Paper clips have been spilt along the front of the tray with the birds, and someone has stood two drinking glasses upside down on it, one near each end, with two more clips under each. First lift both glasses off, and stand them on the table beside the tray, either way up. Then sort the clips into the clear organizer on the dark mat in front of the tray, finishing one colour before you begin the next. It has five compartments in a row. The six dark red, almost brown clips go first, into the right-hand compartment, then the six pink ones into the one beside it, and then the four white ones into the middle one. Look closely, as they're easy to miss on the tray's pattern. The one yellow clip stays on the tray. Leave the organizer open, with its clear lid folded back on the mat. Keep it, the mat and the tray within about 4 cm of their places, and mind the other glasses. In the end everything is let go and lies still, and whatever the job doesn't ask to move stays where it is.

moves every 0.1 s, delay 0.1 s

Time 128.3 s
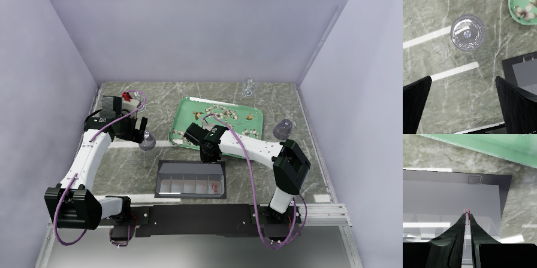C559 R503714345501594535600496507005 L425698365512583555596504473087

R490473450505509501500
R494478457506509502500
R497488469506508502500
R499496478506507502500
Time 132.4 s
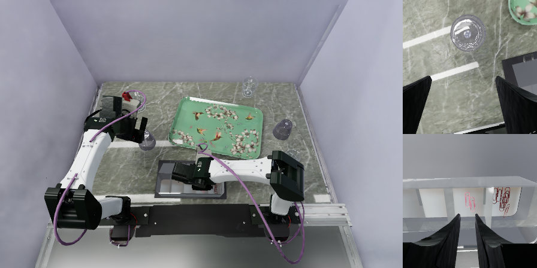C559 R497720324502592540600498498019 L425698365512583555596504473087

R503466510499500498500
R505480522499501496500
R504491533499501495500
R499503549500501495500
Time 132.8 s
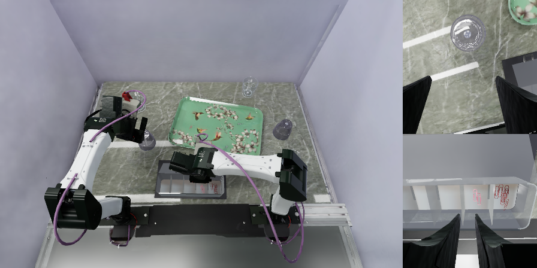C559 R495709328500591541600502496019 L425698365512583555596504473087

R494514561501500495500
R489522571501500495500
R485524577502499496500
R480521581504499498500
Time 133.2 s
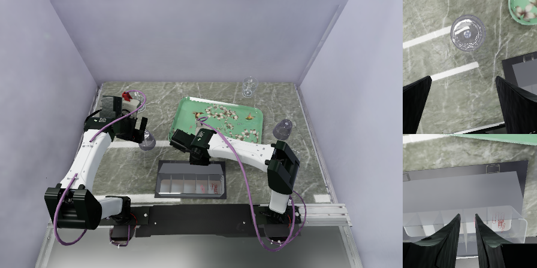C559 R495710347506591542600498491019 L425698365512583555596504473087

R479520582505499499500
R480520579505499499500
R482520577504499498500
R485520571504499498500
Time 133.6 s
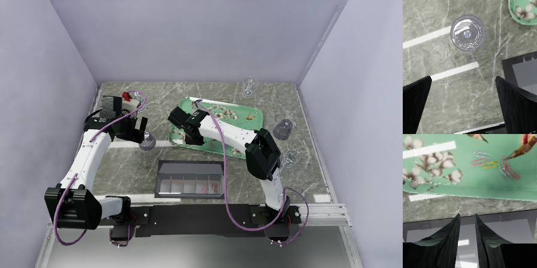C559 R490714372507589545599499487019 L425698365512583555596504473087

R487519565503499498500
R492521554502499496500
R494522548501499496500
R497527537499499495500
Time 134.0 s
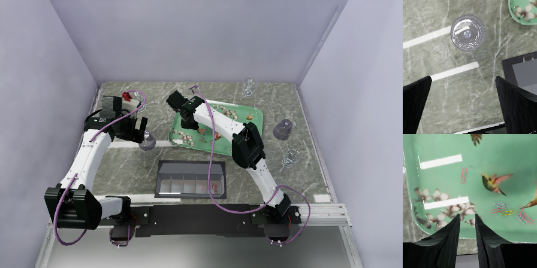C559 R484716394505587550599502486019 L425698365512583555596504473087

R500531529498499494500
R504534517497499494500
R505536507497499495500
R506531500497499495500
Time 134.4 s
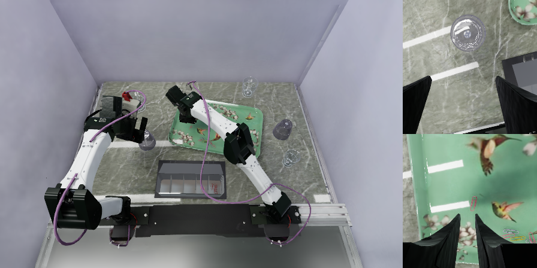C559 R482721403507586551599501486019 L425698365512583555596504473087

R503527501498499497500
R500517504
R499514505
R500513504
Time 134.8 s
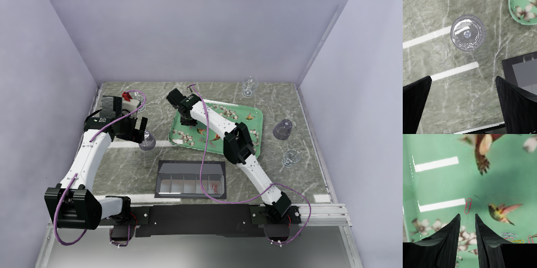C559 R483725402509587548599498486019 L425698365512583555596504473087

R500513503
R500512503
R500512504
R501511503
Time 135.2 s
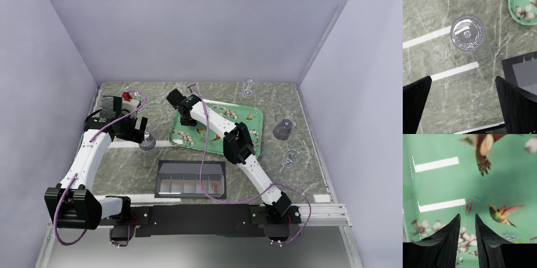C559 R483726403509587549599498486019 L425698365512583555596504473087

R501508503
R501508501
R501506501
R501505500
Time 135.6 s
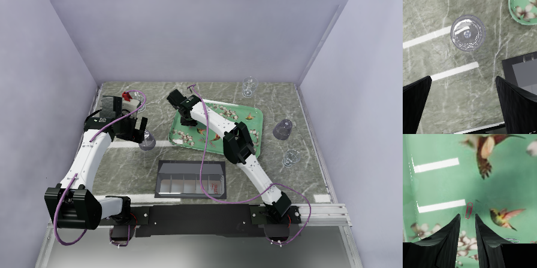C559 R483727403508587549599498487019 L425698365512583555596504473087

R501505499
R501503499
hold
hold
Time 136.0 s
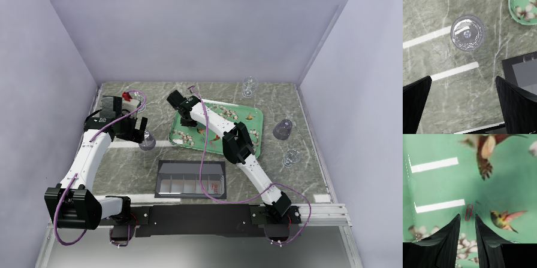C559 R483729403509587549599498487019 L425698365512583555596504473087

hold
R501501500500501500500
R502503500500502500500
R502505500
R501507501
R500505502
R499504502
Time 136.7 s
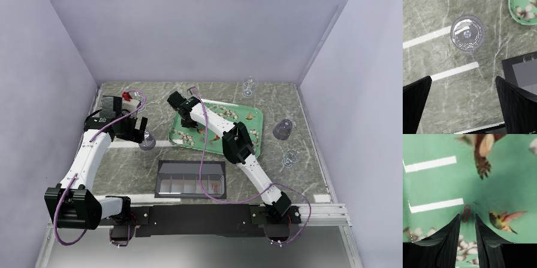C559 R484730403510587548599496487019 L425698365512583555596504473087

R499503502
R500502501
R500502500
hold
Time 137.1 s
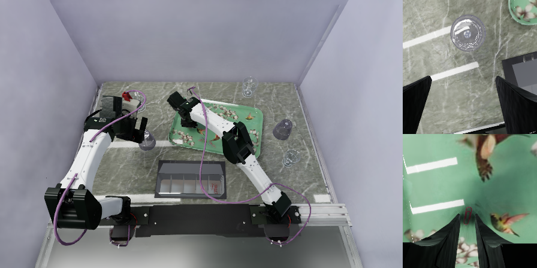C559 R483731404509587549599497486019 L425698365512583555596504473087

R501502499
R501502499
R501502499
R501502499
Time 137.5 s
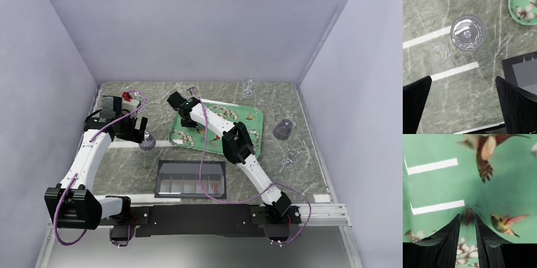C559 R483731404509587549599497486019 L425698365512583555596504473087

R501502498
R501502498499502500487
R501502498499501500487
R502502498499501499491
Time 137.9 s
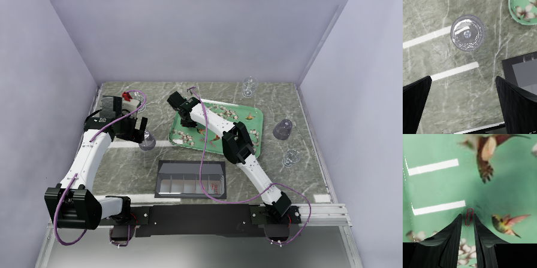C559 R483731404509586550599498485010 L425698365512583555596504473087

R501502497
R501502497
R501502497
R501502497499500499506
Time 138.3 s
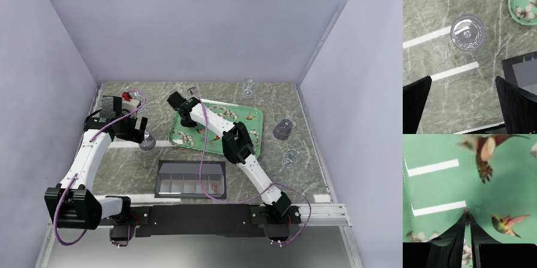C559 R483731404509586550599498485005 L425698365512583555596504473087

R501502497
R502502498
R502502498
R502502498
R502502498
R502501498
R502502498
R502502498
R501501499
R501501499
hold
R501494499
R501487499
R501473498
R499459499500499501500
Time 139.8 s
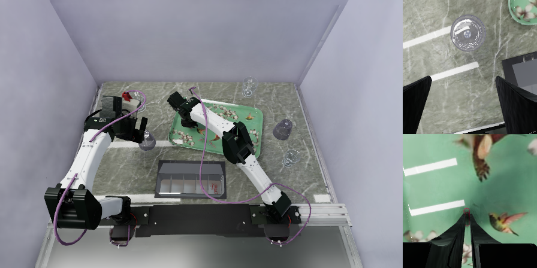C559 R485731403512587548599495484005 L425698365512583555596504473087

R496452494502499503500
R497450486502498504500
R503459466501497504500
R502454452502497506500
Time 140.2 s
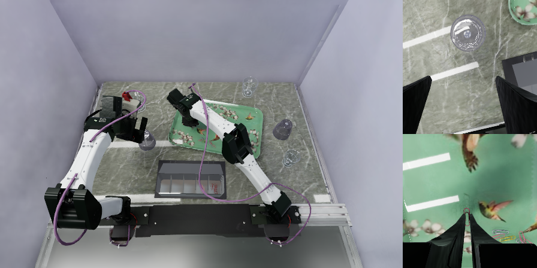C559 R488727399516589543598489485005 L425698365512583555596504473087

R496445436504495510500
R484438433508494517500
R483445427508494518500
R487455423505495517500
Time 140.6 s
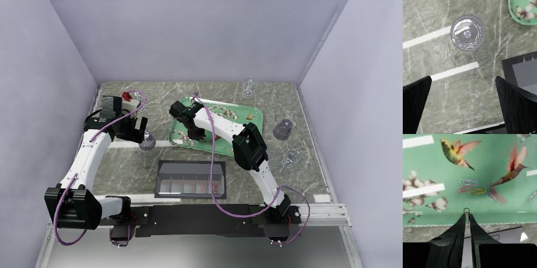C559 R496720376520591538598482491005 L425698365512583555596504473087

R488463426503496516500
R489468427502497515500
R490471433501498514500
R492472437501499513500
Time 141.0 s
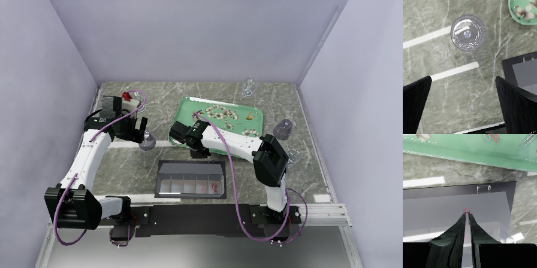C559 R498714350514591539599486498005 L425698365512583555596504473087

R494477446501501512500
R497483452500502511500
R496493463500503510500
R495501472501503510500
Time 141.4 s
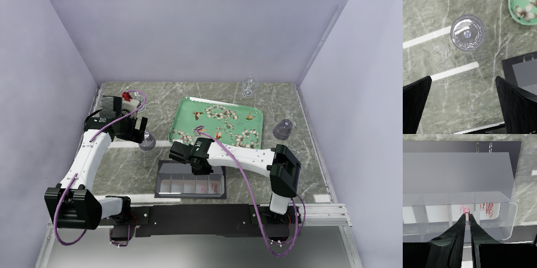C559 R499711333510592539599489501005 L425698365512583555596504473087

R491513483501503510500
R488522491501502510500
R481521498502502512500
R478520501502501513500
